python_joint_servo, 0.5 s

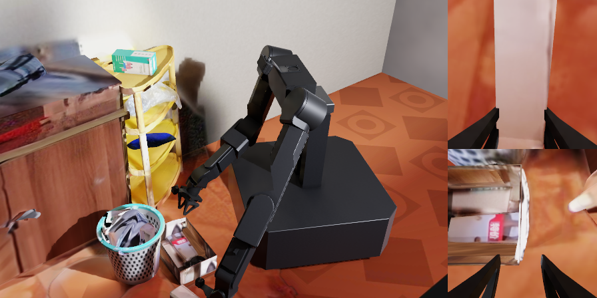R joints -16 4 45 -64 -21 -17 40, 541 -15 129, 49 20 -85, 37 -93 -1, 47. L joints 36 -31 -35 2 -22 -39 23, 495 489 69, 35 -20 -92, -73 -67 -13, 42. Torso joints 319. Base. Camera 612 1583 1538, -13 -82 -56, -99 16 0
right.servo_j([-0.285, 0.076, 0.794, -1.122, -0.365, -0.295, 0.705])
right.gripper.move(0.047)
left.servo_j([0.622, -0.545, -0.612, 0.043, -0.381, -0.685, 0.397])
left.gripper.move(0.042)
torso.move(0.319)
base.move(0.000, 0.000, 0.000)

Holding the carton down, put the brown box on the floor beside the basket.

right.servo_j([-0.285, 0.076, 0.794, -1.131, -0.363, -0.297, 0.715])
right.gripper.move(0.048)
left.servo_j([0.645, -0.530, -0.420, 0.009, -0.606, -0.669, 0.411])
left.gripper.move(0.031)
